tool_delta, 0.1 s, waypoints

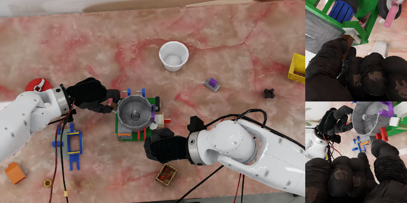R 8 981 256, -17 85 49, 94 -1 33, 23, tips 13 -128 197, 9 -165 196, 8 -122 129, 21 -120 123, 32 -118 111. L -116 1072 381, 76 51 -41, 48 0 88, 9, tips 0 131 184, -4 157 186, -1 122 126, 9 123 120, 18 125 100. Camera 1214, 0 94 35, 100 0 0

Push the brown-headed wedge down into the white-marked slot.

R500500501500500500503t500500500i500500500 L500500500500500500504t498498501i499502501m500500500
